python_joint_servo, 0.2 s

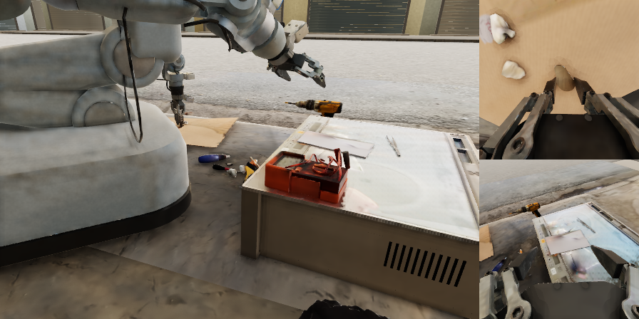R joints -123 68 69 135 29 -28 -28, 298 -323 372, 78 24 -59, 28 -96 -2, 101. L joints 52 -12 39 -84 -101 28 -12, 202 511 50, 0 0 -100, 17 -99 0, 34. Camera -196 -961 512, 40 82 -40, 90 -44 0
right.servo_j([-2.149, 1.180, 1.212, 2.364, 0.505, -0.480, -0.497])
right.gripper.move(0.101)
left.servo_j([0.909, -0.210, 0.686, -1.470, -1.760, 0.490, -0.210])
left.gripper.move(0.034)

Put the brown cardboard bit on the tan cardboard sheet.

left.servo_j([0.913, -0.262, 0.697, -1.391, -1.734, 0.481, -0.185])
left.gripper.move(0.030)
